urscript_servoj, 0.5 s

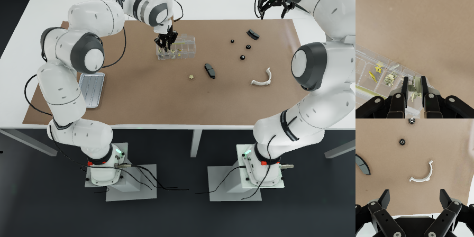R joints -1 -5 1 -99 -3 91 4, 520 -410 337, -6 -6 -100, -3 -100 6, 87. L joints -13 18 -24 -100 8 117 112, 549 84 127, -2 0 -100, -52 85 1, 21. Camera -302 3 987, 43 2 -90, 1 -100 -2
servoj([-0.0150, -0.0909, 0.0136, -1.7246, -0.0515, 1.5822, 0.0639]) # right
rq_move(2) # right
servoj([-0.2274, 0.3229, -0.4184, -1.7416, 0.1428, 2.0336, 1.9525]) # left
rq_move(195) # left

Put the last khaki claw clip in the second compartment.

rq_move(0) # right
servoj([-0.1931, 0.4773, -0.4392, -1.5709, 0.2345, 2.0159, 2.3913]) # left
rq_move(255) # left
